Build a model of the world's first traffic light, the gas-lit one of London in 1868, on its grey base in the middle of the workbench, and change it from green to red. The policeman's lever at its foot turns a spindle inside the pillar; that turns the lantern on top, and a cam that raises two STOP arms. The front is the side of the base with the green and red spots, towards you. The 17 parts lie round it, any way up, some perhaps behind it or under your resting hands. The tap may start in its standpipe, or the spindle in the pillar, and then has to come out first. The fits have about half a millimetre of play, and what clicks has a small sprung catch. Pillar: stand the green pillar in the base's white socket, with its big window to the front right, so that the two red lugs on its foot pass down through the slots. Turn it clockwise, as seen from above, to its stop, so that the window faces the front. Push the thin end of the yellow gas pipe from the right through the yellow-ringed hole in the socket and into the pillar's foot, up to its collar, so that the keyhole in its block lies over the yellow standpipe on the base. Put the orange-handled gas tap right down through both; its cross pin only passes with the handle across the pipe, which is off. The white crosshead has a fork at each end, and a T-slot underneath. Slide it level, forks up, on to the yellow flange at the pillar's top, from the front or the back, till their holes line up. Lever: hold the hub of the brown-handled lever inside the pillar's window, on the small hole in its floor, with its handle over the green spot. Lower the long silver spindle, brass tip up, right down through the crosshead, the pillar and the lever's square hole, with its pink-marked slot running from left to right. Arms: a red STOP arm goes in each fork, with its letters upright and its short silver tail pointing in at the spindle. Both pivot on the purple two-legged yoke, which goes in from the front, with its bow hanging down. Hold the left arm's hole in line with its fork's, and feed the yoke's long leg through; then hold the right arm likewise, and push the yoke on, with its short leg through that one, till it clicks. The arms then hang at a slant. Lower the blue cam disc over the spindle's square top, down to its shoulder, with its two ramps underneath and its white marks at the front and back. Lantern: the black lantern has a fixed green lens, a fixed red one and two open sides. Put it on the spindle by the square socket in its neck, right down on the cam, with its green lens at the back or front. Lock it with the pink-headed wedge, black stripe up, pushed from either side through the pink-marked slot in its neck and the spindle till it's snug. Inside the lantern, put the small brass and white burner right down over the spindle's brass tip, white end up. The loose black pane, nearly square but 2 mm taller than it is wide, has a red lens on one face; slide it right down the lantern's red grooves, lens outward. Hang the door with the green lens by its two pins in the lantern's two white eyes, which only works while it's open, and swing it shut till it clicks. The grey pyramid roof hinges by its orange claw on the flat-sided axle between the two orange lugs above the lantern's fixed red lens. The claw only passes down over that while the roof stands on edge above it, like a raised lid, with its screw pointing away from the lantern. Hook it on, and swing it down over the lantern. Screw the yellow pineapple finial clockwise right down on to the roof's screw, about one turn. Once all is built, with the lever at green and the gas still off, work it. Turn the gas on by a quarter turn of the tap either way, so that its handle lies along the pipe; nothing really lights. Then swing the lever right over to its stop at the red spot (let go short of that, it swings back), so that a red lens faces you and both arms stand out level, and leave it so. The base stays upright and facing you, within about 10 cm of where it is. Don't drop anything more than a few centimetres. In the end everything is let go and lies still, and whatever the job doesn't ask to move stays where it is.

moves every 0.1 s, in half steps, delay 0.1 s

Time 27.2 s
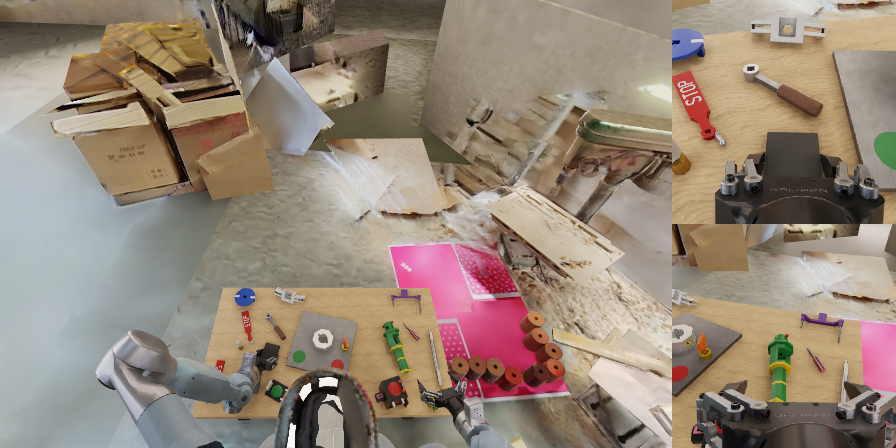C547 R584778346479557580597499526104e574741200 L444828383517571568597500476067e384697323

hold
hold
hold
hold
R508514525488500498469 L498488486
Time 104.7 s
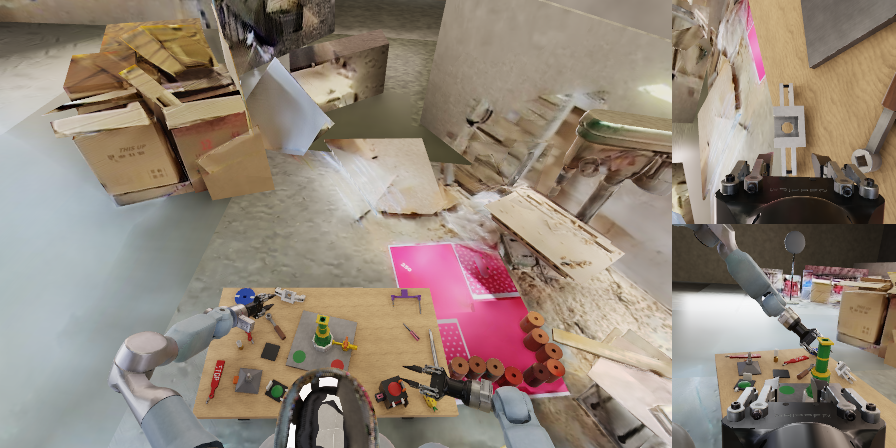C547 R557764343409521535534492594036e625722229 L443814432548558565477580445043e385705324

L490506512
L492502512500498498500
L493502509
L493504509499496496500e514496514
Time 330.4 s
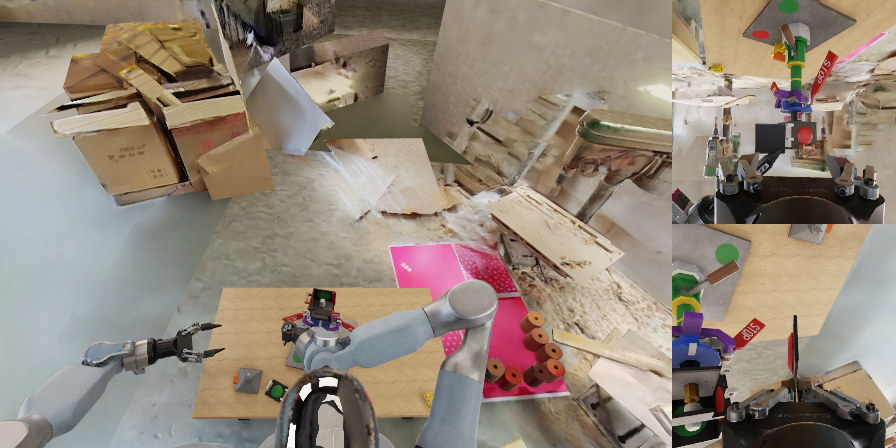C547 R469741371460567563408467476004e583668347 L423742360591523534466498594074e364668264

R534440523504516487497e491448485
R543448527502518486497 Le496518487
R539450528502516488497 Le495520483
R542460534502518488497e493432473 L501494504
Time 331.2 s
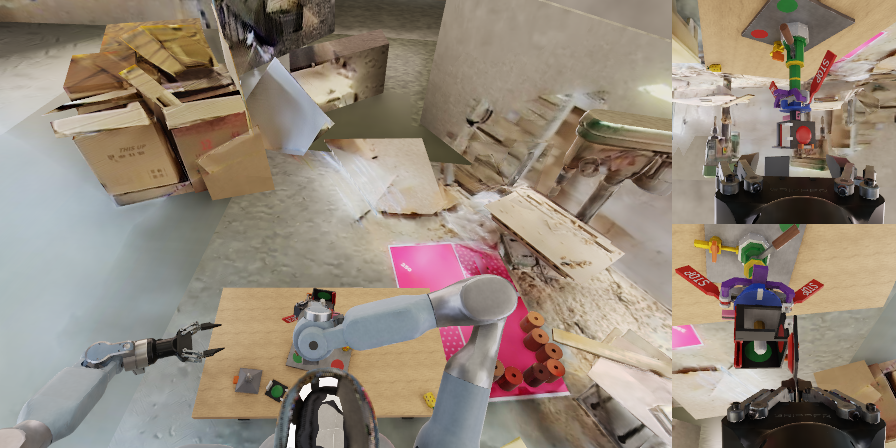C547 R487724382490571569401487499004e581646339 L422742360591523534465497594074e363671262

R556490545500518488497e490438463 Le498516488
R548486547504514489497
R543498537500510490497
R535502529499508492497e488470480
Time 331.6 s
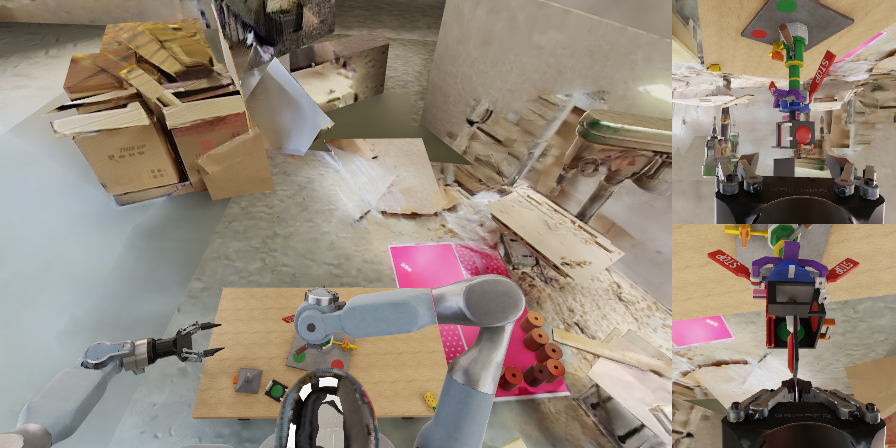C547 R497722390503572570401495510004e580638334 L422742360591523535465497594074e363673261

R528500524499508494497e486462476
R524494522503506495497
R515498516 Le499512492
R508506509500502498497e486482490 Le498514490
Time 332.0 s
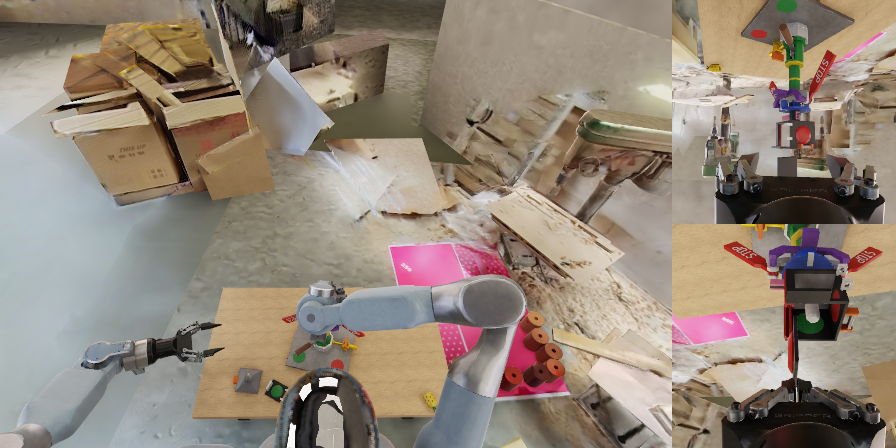C547 R503722394509572569401499514004e578634331 L422742360591523534465498594074e363673260

R503512506e480480489
R503510506
R503512504
R502512502
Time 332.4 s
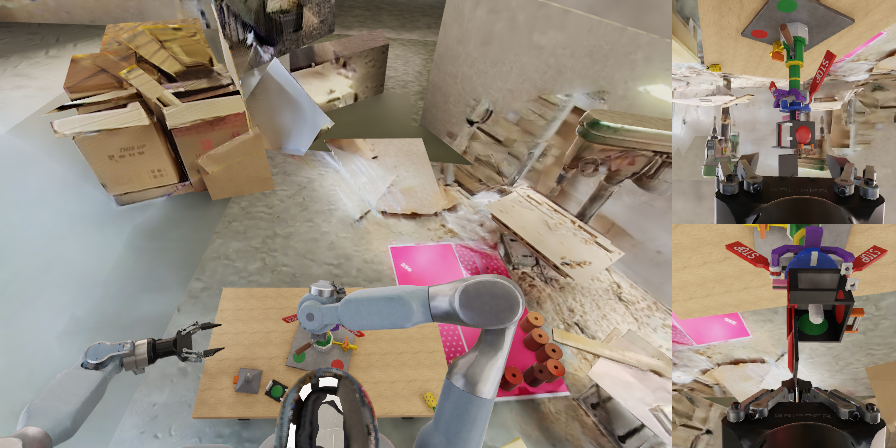C547 R503724395510572569401500515004e576632330 L422742360591523534465497594074e363674259

R502514502
R502512502e488492498
R500508502e487490496
hold
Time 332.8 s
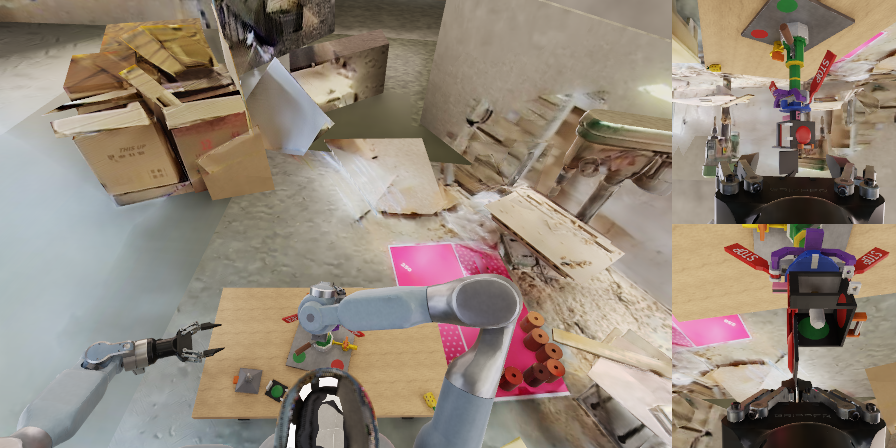C547 R504726395510572569401499515004e576631330 L422742360591523534465497594074e363674259

hold
hold
R500502502502502498497
R502504502
R504504501502502498497
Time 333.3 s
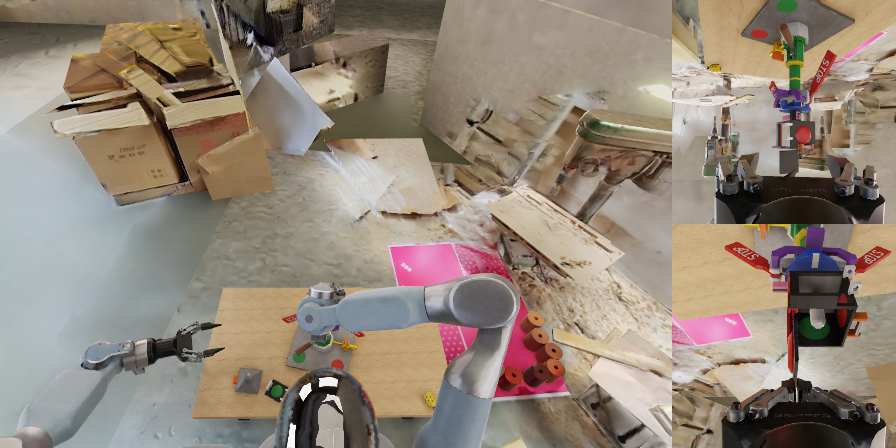C547 R504727395511571569401500516004e574631330 L422742360591523534465497594074e363674259

R505504503501502496497
R502506502
R502506502
R502508502
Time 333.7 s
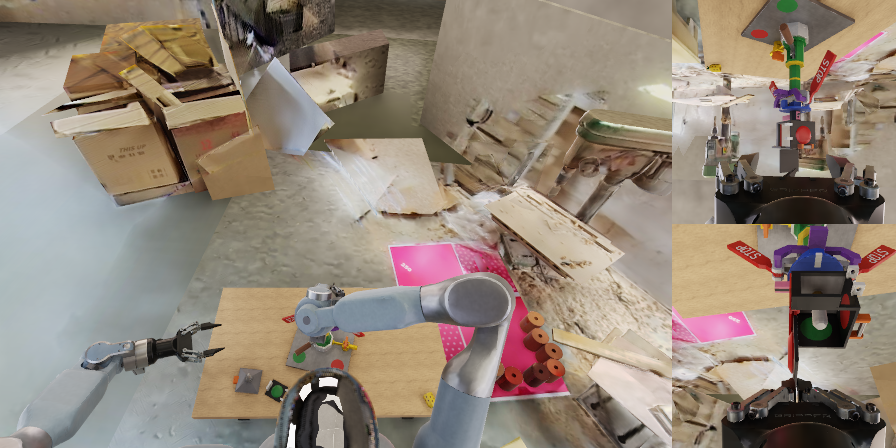C547 R504727395513571570401502516004e572630330 L422742360591523534465497594074e363674259

R502510500
R500512500
R500514500
R500516498
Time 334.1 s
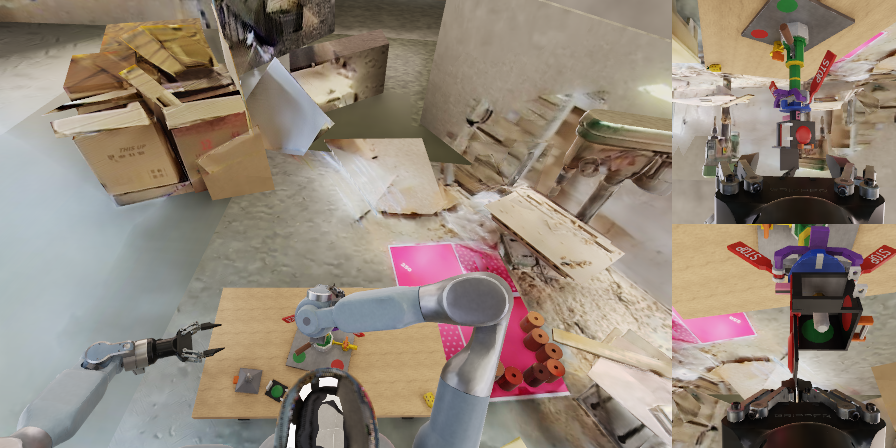C547 R504729396513571570401502517004e572631331 L422742360591523534465497594074e363674259

R500516498
R500518498
R500516500
R500516500
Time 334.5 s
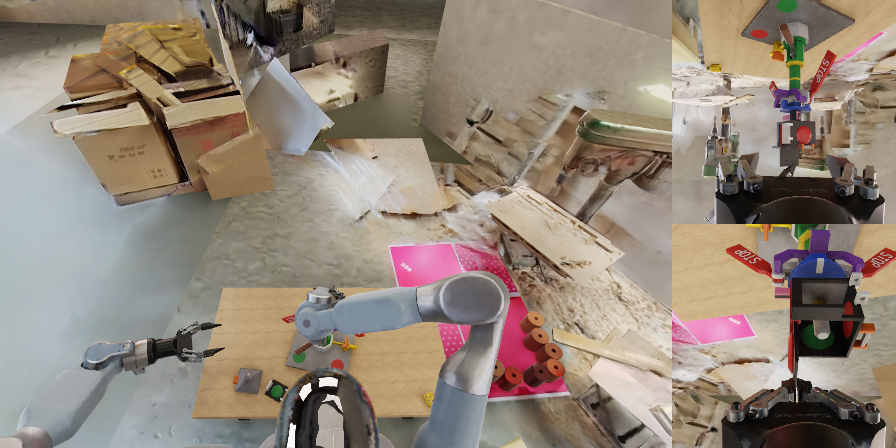C547 R504732395513571570401502517004e571632332 L422742360591523534465497594074e363674259

R500514500
R500516500
R500516500
R500516498
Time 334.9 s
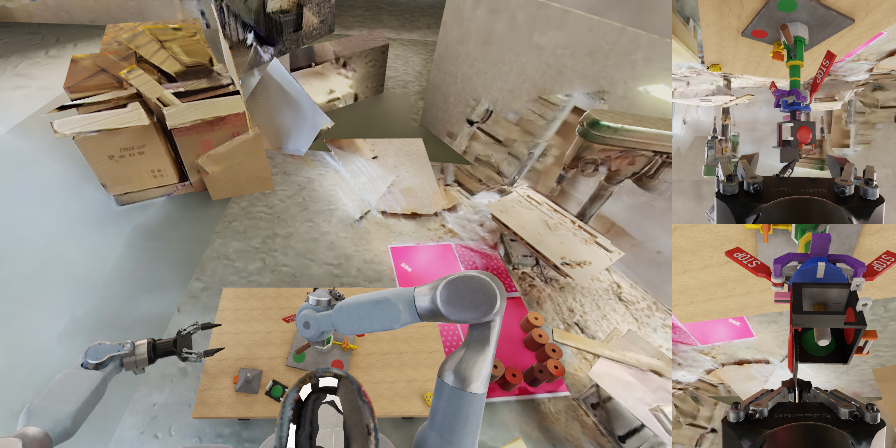C547 R504734396513571570401502517004e570633333 L422742360591523534465497594074e363674259

R500514498
R500516500e504516513
R500516500e504518513
R499518496
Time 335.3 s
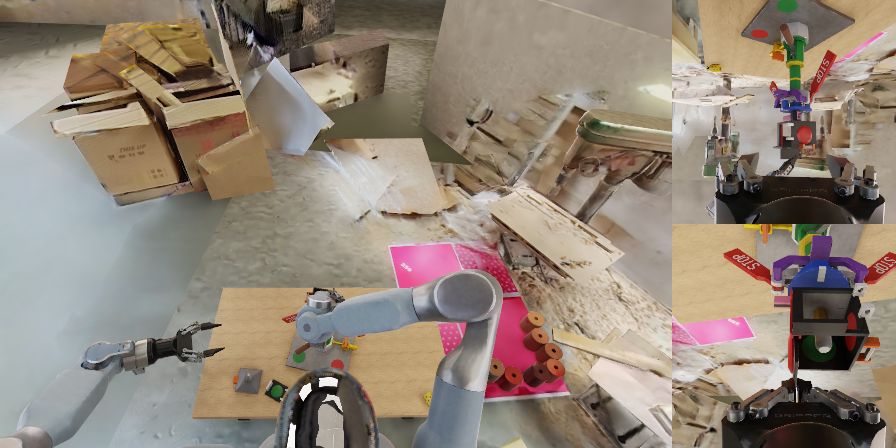C547 R504736396513570570401502517004e570635335 L422742360591523534465497594074e363674259

R500516498
R500514500
R500516500
R500518498
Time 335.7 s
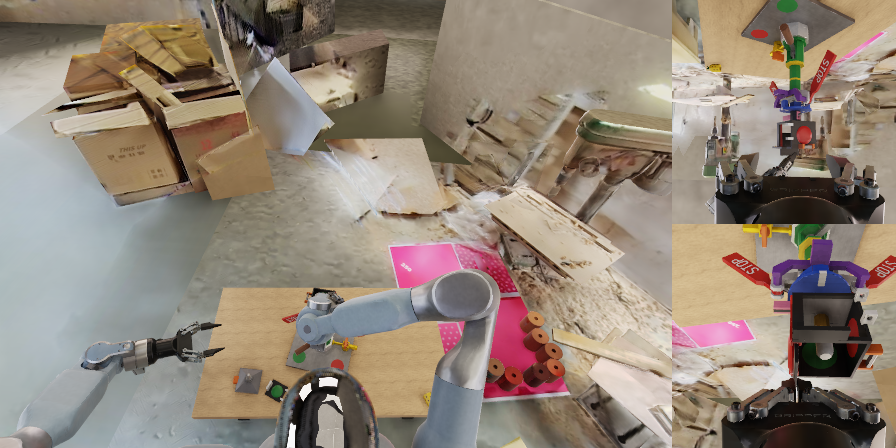C547 R504739396513571570401502517004e570637336 L422742360591523534465497594074e363674259

R500516498e504518512
R500516498e506520513
R501518496
R502516498
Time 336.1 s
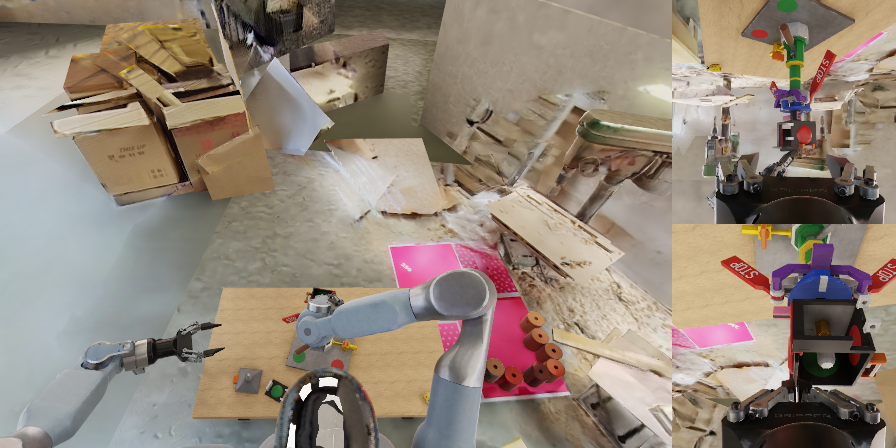C547 R504742396513570570401502517004e570639338 L422742360591523534465497594074e363674259

R502514500
R500516498
R500518498
R500512500
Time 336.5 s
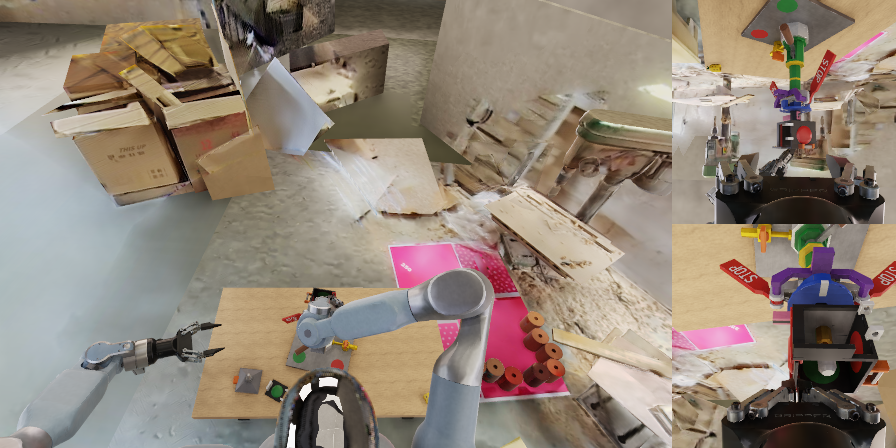C547 R504744396513570570401502517004e569640339 L422742360591523534465497594074e363674259

R500506500e505510505
R500500500
R500500500
hold
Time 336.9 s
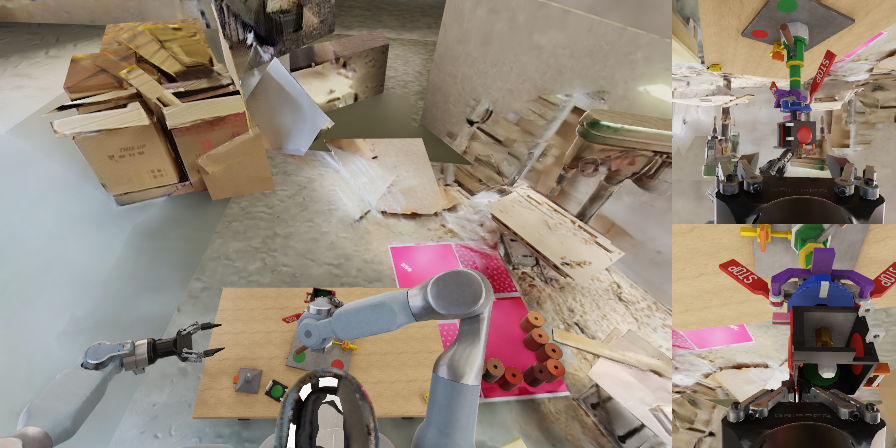C547 R504744396513570570401502516004e570641340 L422742360591523534465497594074e363674259

hold
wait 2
R500500500502500500514
R500500500502500500509
R500502498500500500507
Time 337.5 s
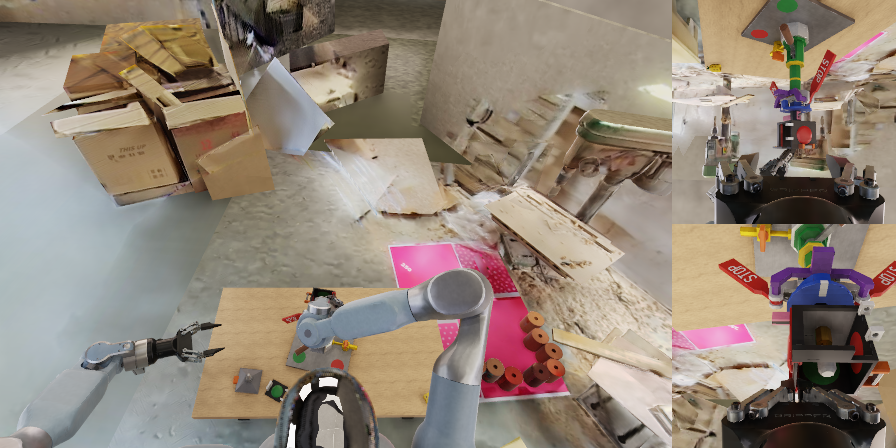C547 R504744396513570570401502517009e570642340 L422742360591523534465497594074e363674259

hold
hold
hold
R498490488 L510530500492492501460
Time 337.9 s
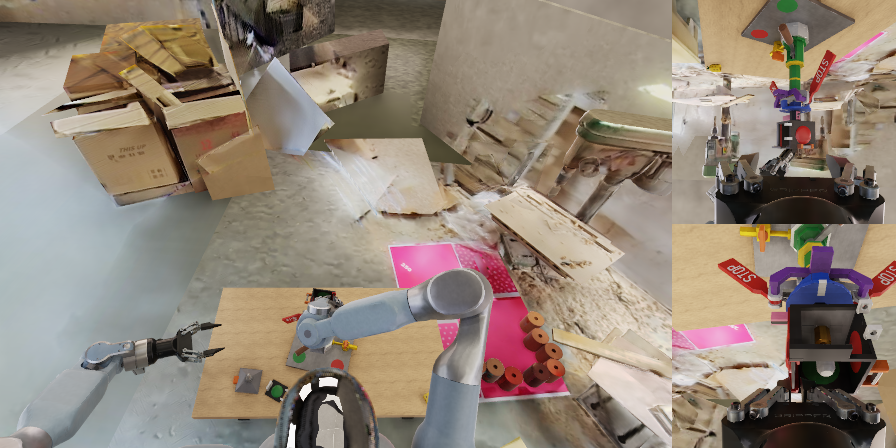C547 R504744396513570570401502517012e570641340 L422742360591523534465497594074e363674259

R496480478 L522558500486484500460
R492470475 L529570493482482501465
R495480485 L517542493488490500484
R502478486 L517542491488492502495
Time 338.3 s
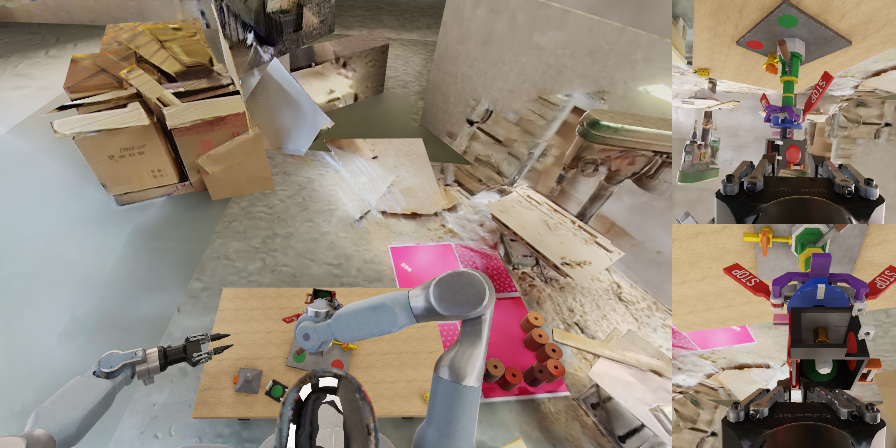C547 R503741392513571570401502517012e570639338 L426752360587527541456505590032e363674260

R509470480 L518558497485484505500
R509462478 L527570491482482503500
R506476485 L519544491488490500500
R518470489e519470468 L518544489490490502500
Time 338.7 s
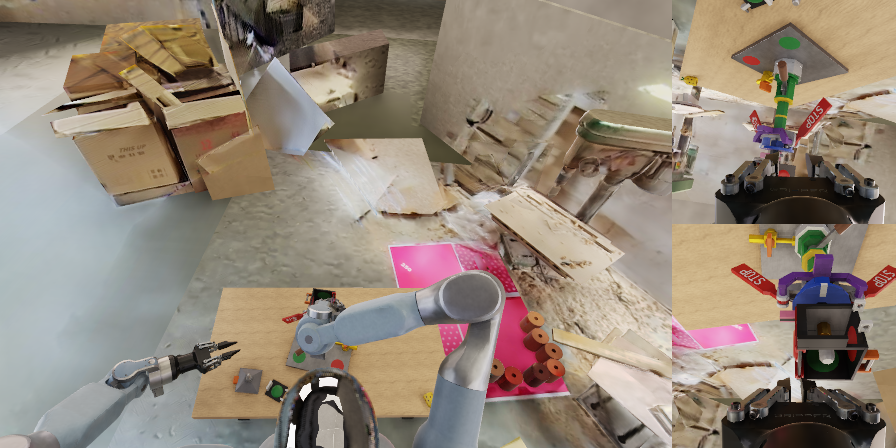C547 R505736389513570570401502517012e573636335 L430763360582533547447512584029e363674261

R536460488e535460454 L517560491487484506500
R543448491 L526572484483484507500
R529468491 L518546489490490504500
R529468491 L518544485493488505500
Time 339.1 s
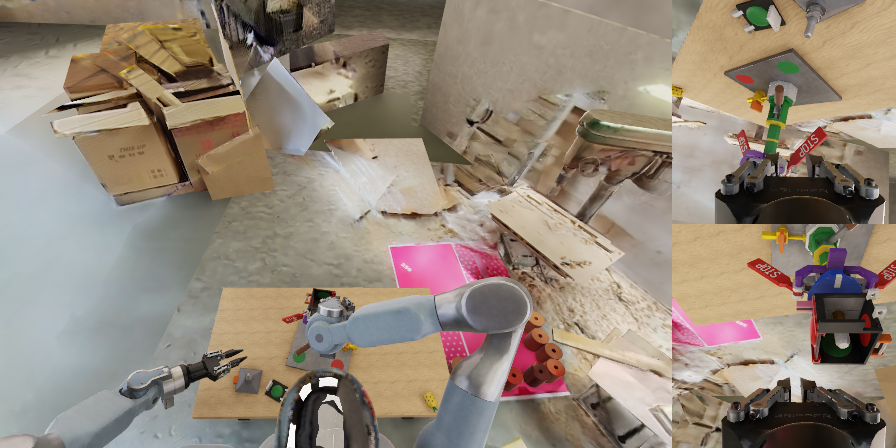C547 R512728386513571570401502517012e580630327 L433774359575540552438517577029e363675262

R536460488e537468445 L516560485489484510500
R542450487e541462432 L526570475485484509500
R529464493 L517544483491490506500
R529468491 L517544479491490508500
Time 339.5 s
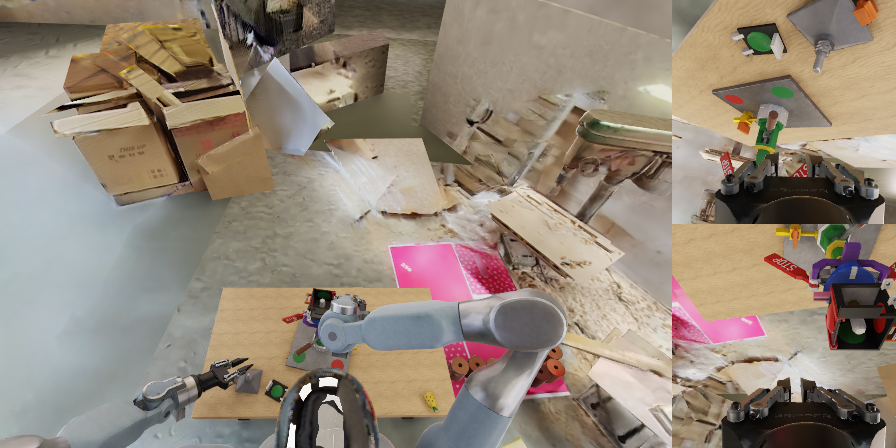C547 R519721384513571570401502517012e588626318 L436786356567548556430517569029e362678262

R538462487 L513560480490484514500
R544452487e547482431 L525568469488484512500
R527468491e521480446 L519542479493490507500
R531464493 L516540477495490509500
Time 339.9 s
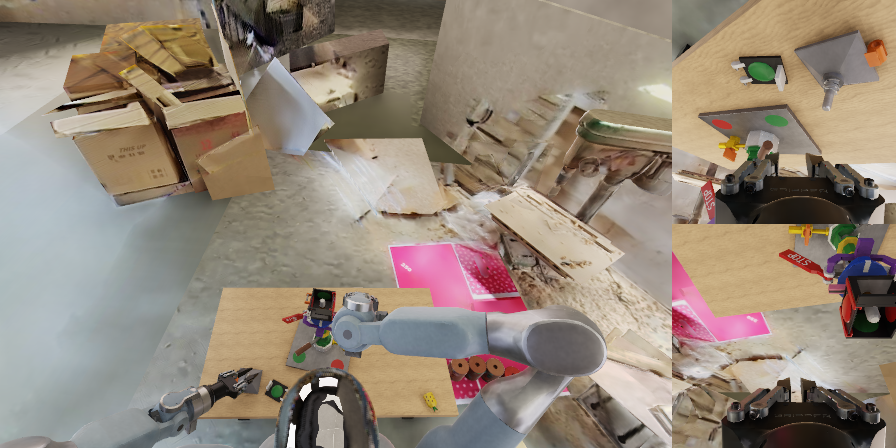C547 R526713382513571569401502517012e596624308 L439797352557557559422515560029e362683263

R544458487 L512556472492484515500
R548450486 L522562462490484516500
R548452486e547504429 L520558464493486517500
R550454486e542504426 L518556464495484517500
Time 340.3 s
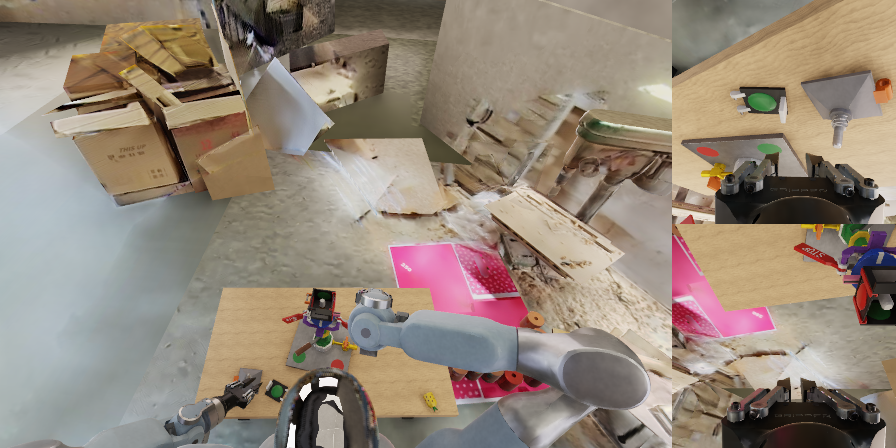C547 R534705379513571569401502517012e605625298 L441808348543566562414507551029e361690264

R547458488 L516550465496486515500
R529474491 L514530473495492509500
R525484492 L504512489
R529486491e517504457
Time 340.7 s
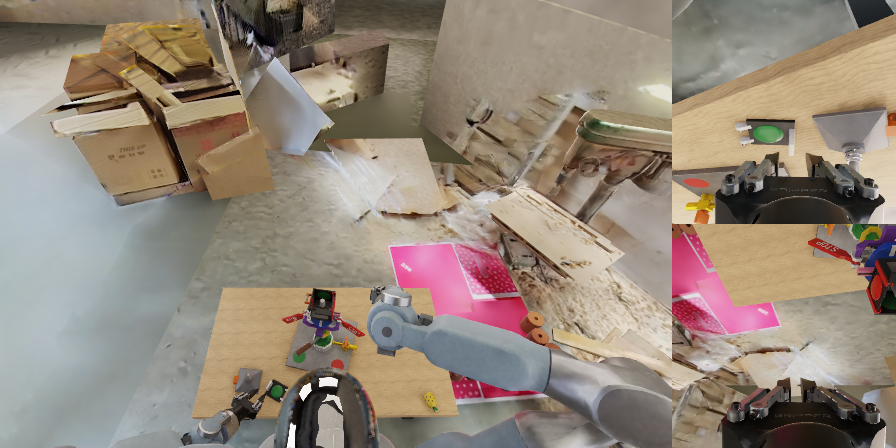C547 R542698377513570570401502517012e612627287 L443816342531571563410500544029e362700264

R529486491e512500453
R523486494
R517490495
R513492496
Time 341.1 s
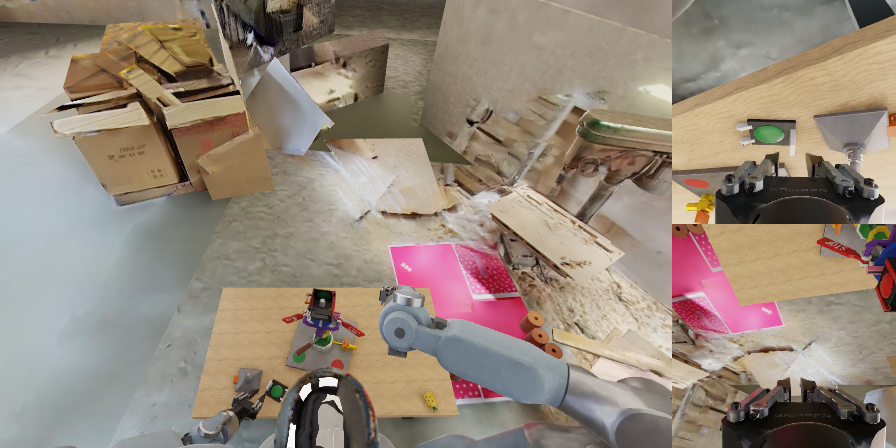C547 R547696375513570570401502517012e615628280 L443816342531571563410501544029e362700264

R512492496e500496474
R512494496e497492470
R512494496
R510496496
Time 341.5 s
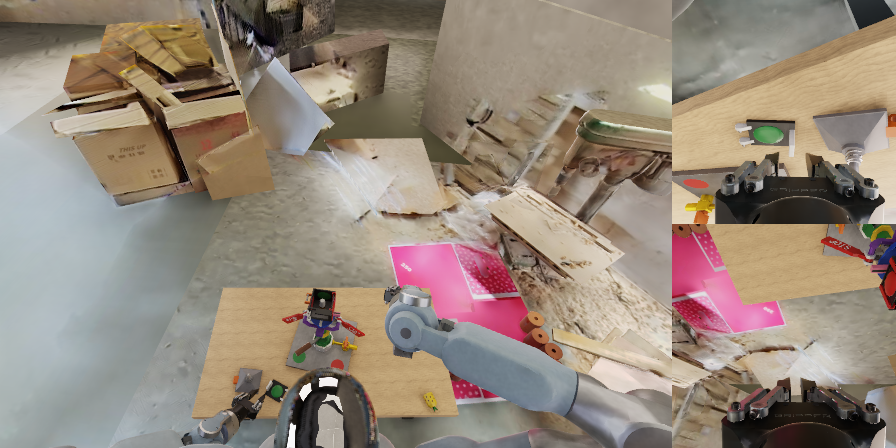C547 R549694375513570570401502517012e616628277 L443816342531571563410500544029e362700264

R510496496
R506496499
Re494492487
Re494492489
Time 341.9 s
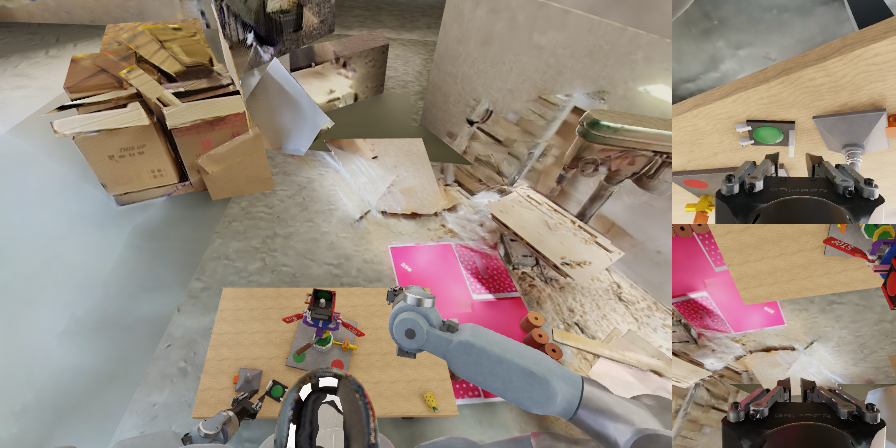C547 R551694374513570570401502517012e618629275 L443816342531571563410500544029e362700264

hold
hold
hold
L509516515
L515530528
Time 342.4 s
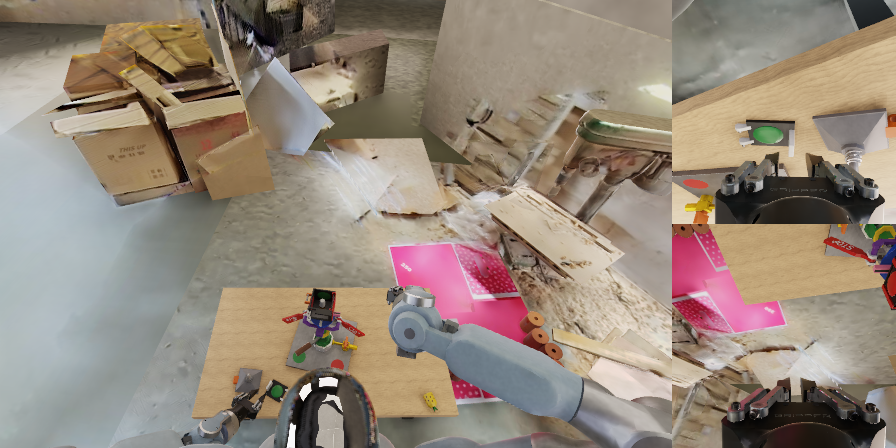C547 R551694374513570570401502517012e617628274 L443817342531571563410500544029e362701264

L511522527
L506518523
L510518521
L509514519
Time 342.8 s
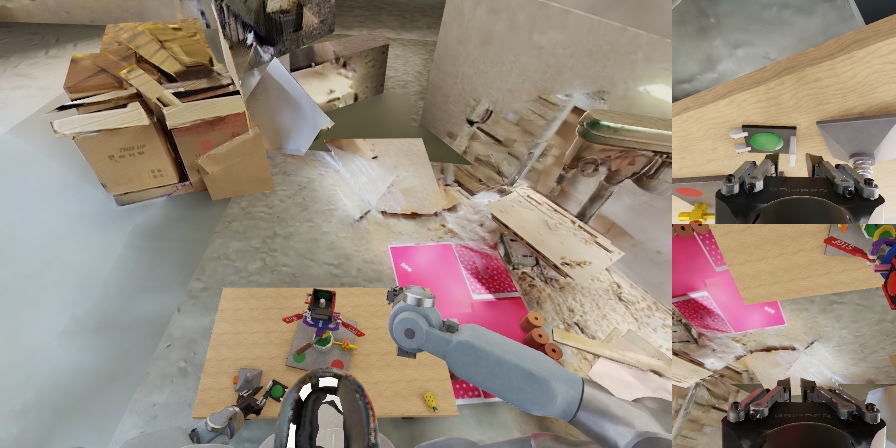C547 R551693374513570570401502517012e617628274 L445822347531571563410501543029e364709264

L507510515
L505510515
L504508513
L504502510
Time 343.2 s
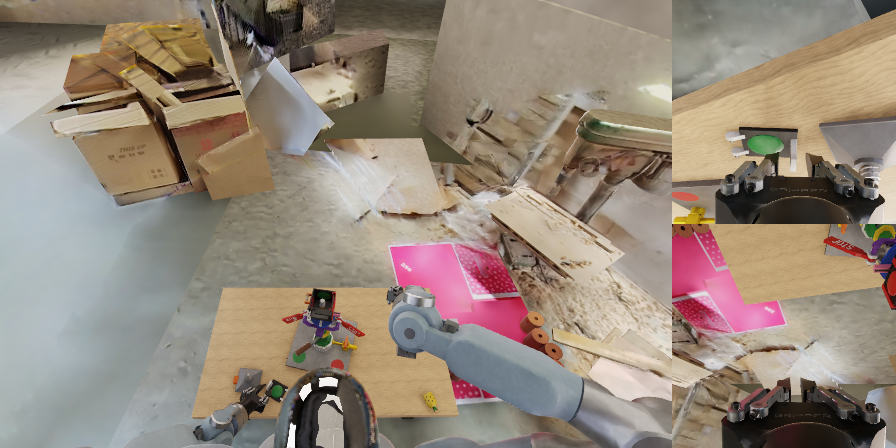C547 R551693374513570570401502517012e617628274 L447825349531571563410501543029e365713265

L503502508
L506504509
L506506511
L506506511
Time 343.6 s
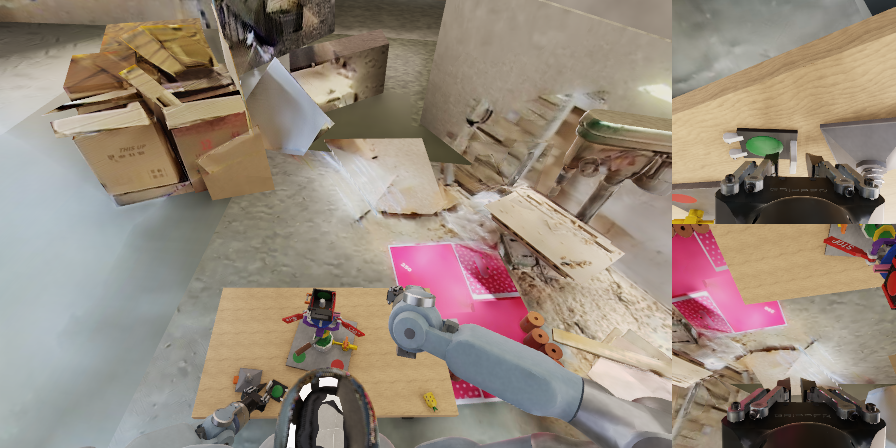C547 R551693374513570570401502517012e617628274 L447826350531571563410501543029e365715265

L503502508
L502500502502502500471
L502500500502502500471
L502500500500500500482
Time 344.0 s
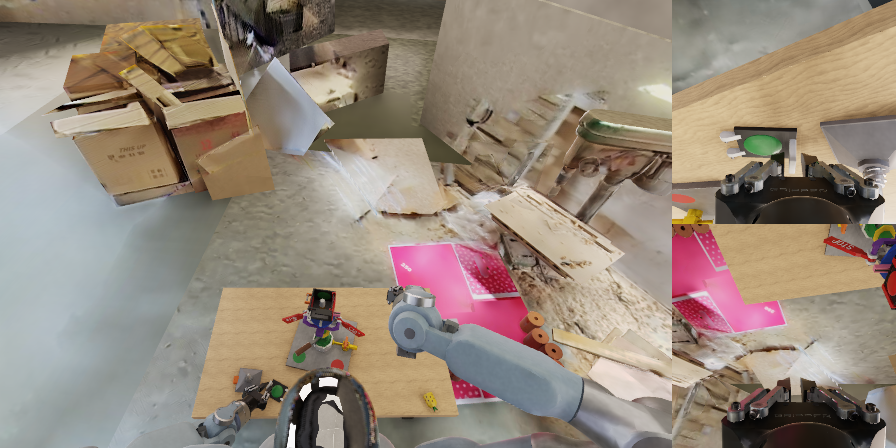C547 R551693374513570570401502517012e617628274 L448827352531570564410500544013e366716265

L502502498500500500495
L502502498500500500495
L502502498500500500495
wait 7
L500476498
L499452496498500498495
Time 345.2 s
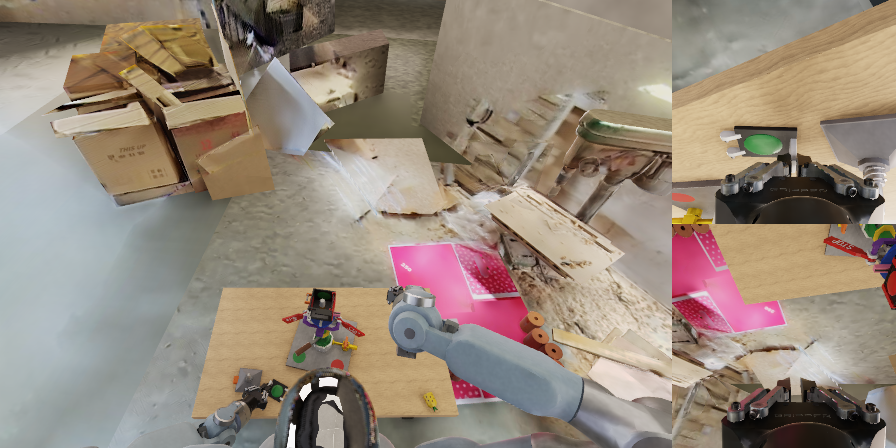C547 R551693374513570570401502517012e617628274 L448826352531570564410500543007e365715265

L492422499493492493495
L486406502488484488495
L484396503485480484495
L484396499485478482495
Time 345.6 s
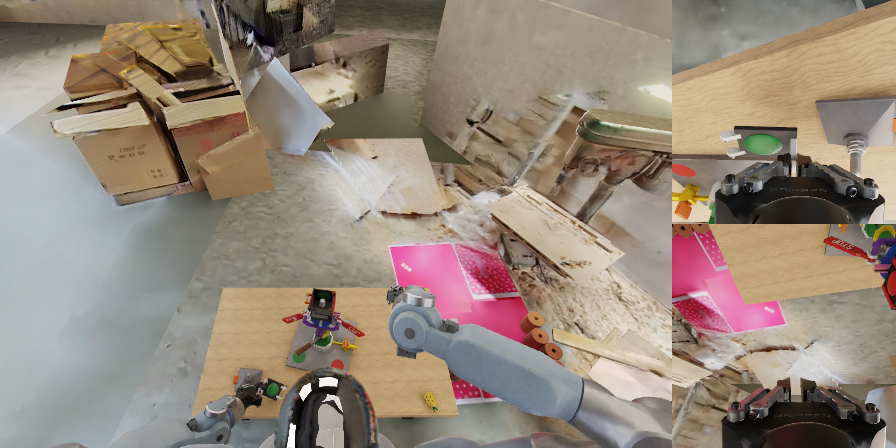C547 R551693374513570570401502517012e617628274 L444813349529575560407510534007e363702264

L484396499485478484495
L486398498485478484495
L486398498485478482495
L481398497483478483495
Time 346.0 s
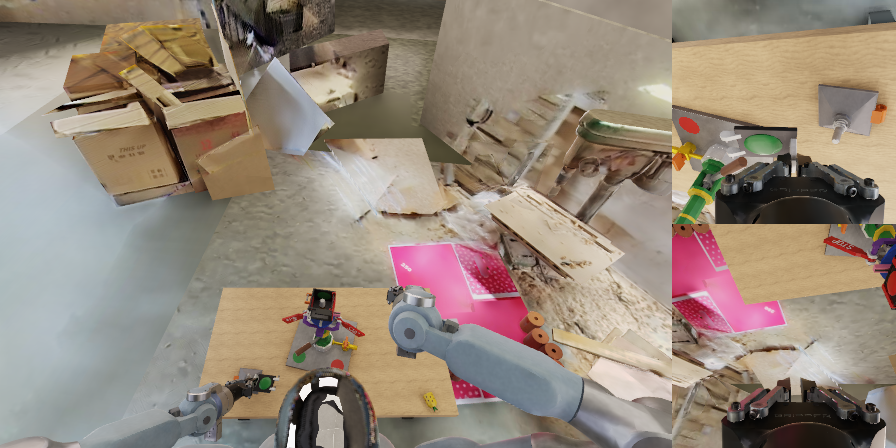C547 R551693374513570570401502517012e617628274 L440795347529579554404525514007e362679262

L481404497483478485495e533376476
L484410501486478486495e538388473
L487426494483478485495
L489430494485478484495
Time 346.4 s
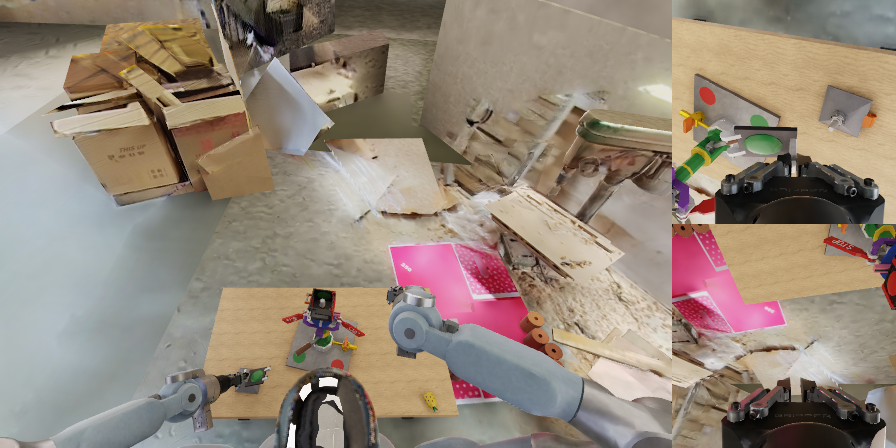C547 R551693374513570570401502517012e617628274 L436778344530583546408538491007e368656257

L489440496483476485495
L493450495483476485495
L493460495484478487495
L495468493483478485495
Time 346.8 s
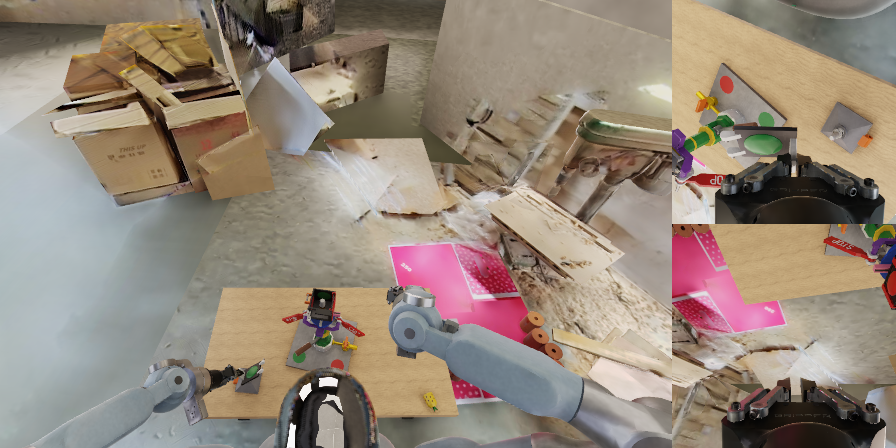C547 R551693374513570570401502517012e617628274 L434768341533586540417547468007e374646251

L497476494483476485495
L497484492484476487495
L503486491481476485495
L505490491481476485495
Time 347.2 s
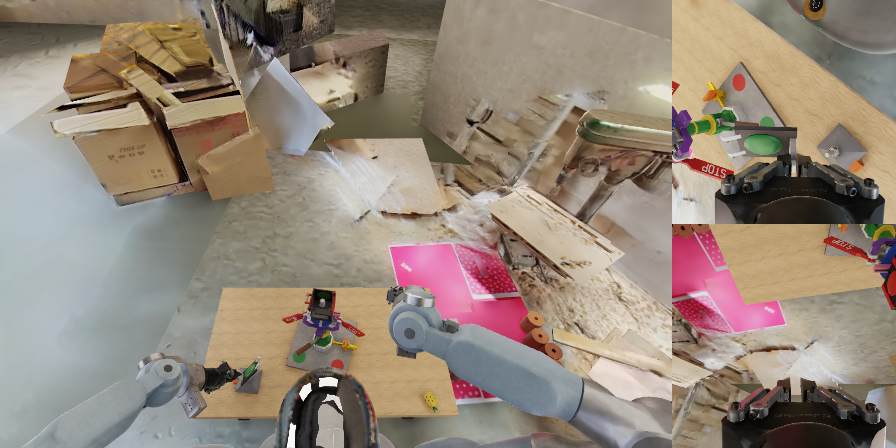C547 R551693374513570570401502517012e617628274 L435764338537587533431550447007e377642249

L508490497481476485495
L513488496481476483495
L521486505481478485495
L528486508481476485495
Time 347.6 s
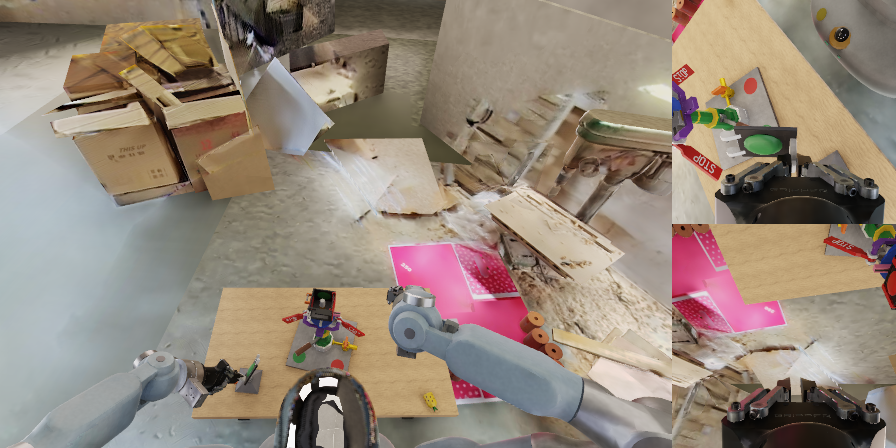C547 R551693374513570570401502517012e617628274 L437762337543586528450548428007e377642251

L539484514481476485495
L543486515481478485495
L553482524483478483495
L557482527481476483495
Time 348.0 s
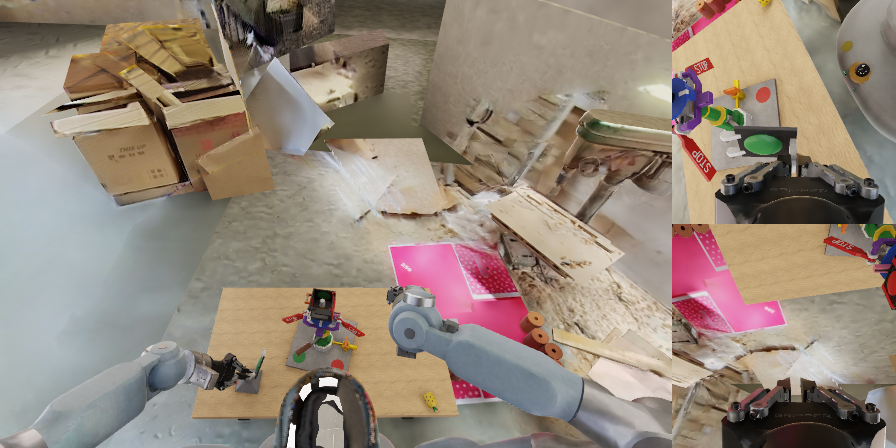C547 R551693374513570570401502517012e617628274 L446760339548584523470541414007e374645256

L562480530481478483495
L564478532483478485495e473550545
L542484523492488491495e487528531
L544486521490488489495
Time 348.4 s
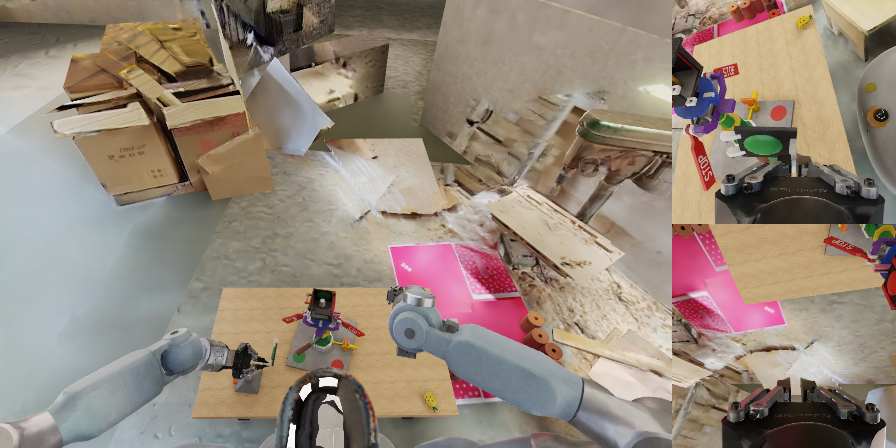C547 R551693374513570570401502517012e617628274 L457756344554581520490531405007e369654264

L557484527483480485495
L544486521490488489495
L542486523490488489495
L558482529484480487495
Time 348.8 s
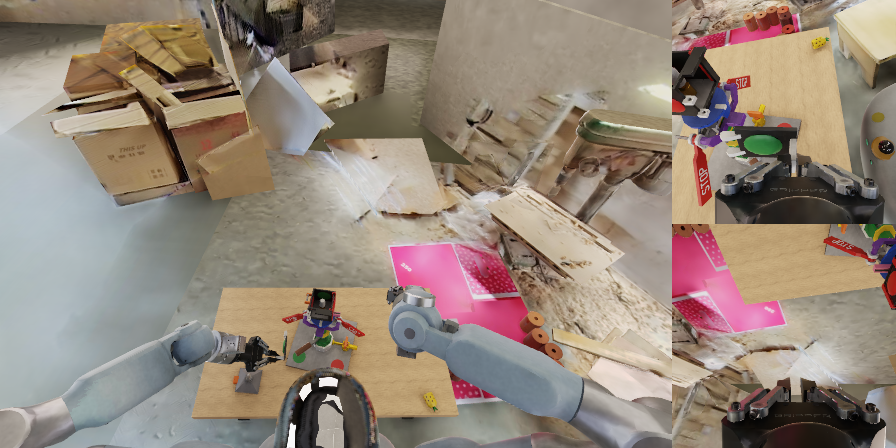C547 R551693374513570570401502517012e617628274 L467754348559578519503522402007e367660271

L540488522490486491495
L542490519490488491495e511492543
L555484525484482488495
L542488519488488492495
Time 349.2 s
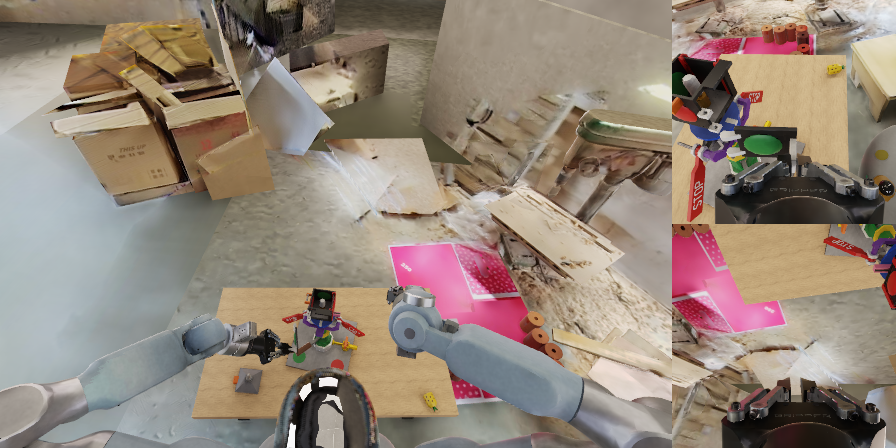C547 R551693374513570570401502517012e617628274 L477751353564575519517510402007e369658281

L532492519493490493495
L532492523493490493495
L532492521493492495495
L527494518495494495495
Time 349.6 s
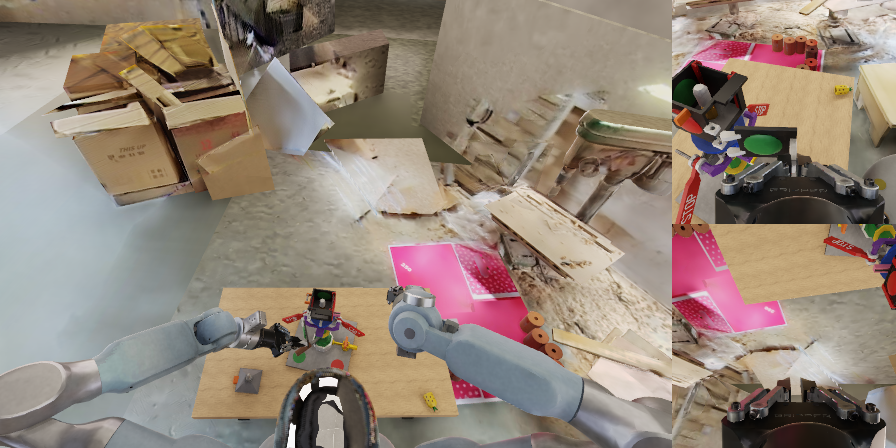C547 R551693374513570570401502517012e617628274 L484750357566572519526502403007e372655289

L516496512
L510496512
L509496515
L509498515
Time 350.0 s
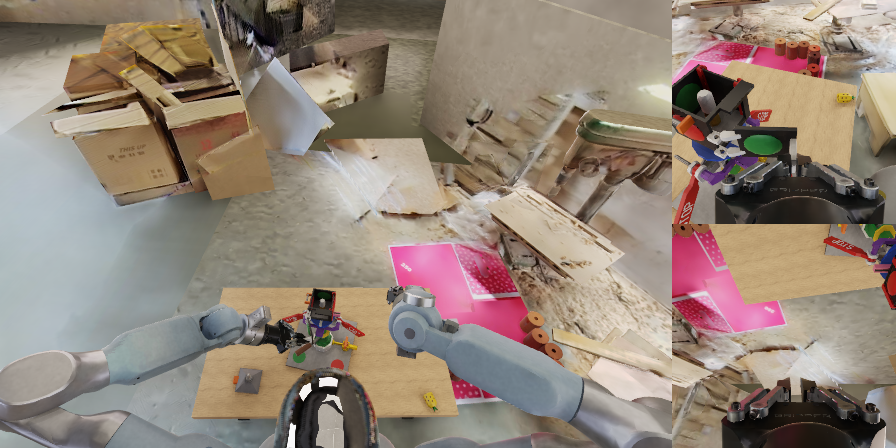C547 R551693374513570570401502517012e617628274 L486749360567572519528499404007e374653293

L508498513
L508496513500498500495
L509496515
L506498513
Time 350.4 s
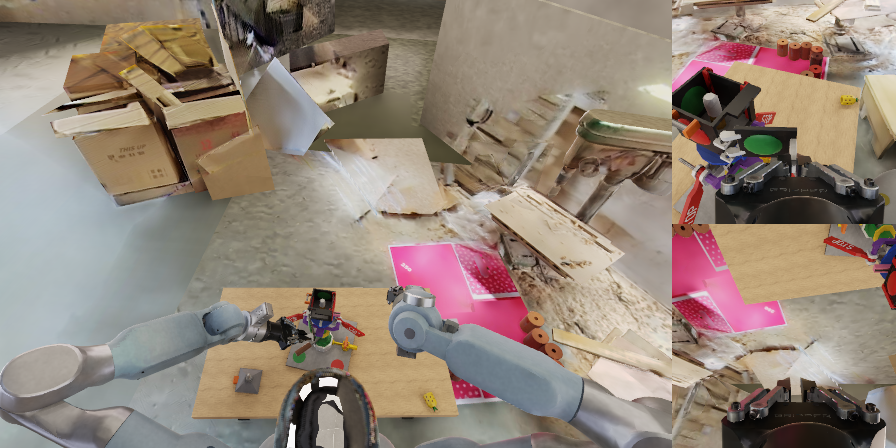C547 R551693374513570570401502517012e617628274 L487749362567572519529499404007e376653296

L505498507
L505496503
L504496501
L504496501
L504496501
L504496501
L504496501
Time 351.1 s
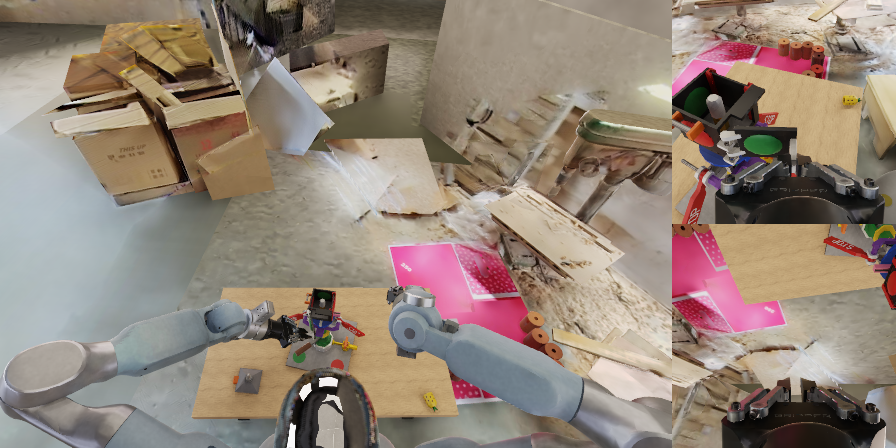C547 R551693374513570570401502517012e617628274 L488750363567572519529499404007e376652297

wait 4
L500500500
L498500500
L498500502
L496500503
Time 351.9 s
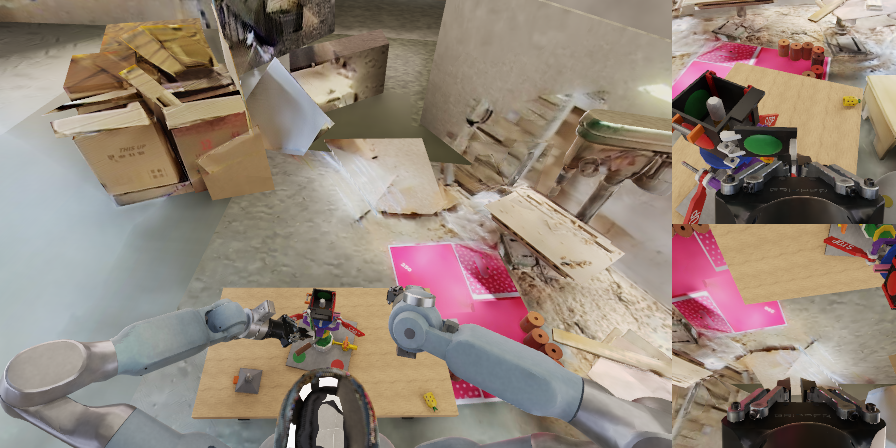C547 R551693374513570570401502517012e617628274 L488749364567572520529499404007e377652298

L498504500
L500508498
L498510498
L498510498
